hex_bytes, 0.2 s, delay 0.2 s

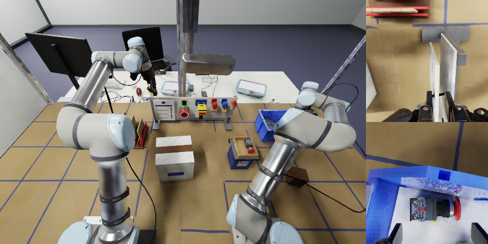R 754 836 713, 0 96 -28, -98 -6 -19, 87. L -178 601 811, 17 99 1, 0 -1 100, 17. Camera 926, 0 73 68, 100 0 0

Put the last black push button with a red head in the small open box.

7FA807885800800800001800800800800800800CC3
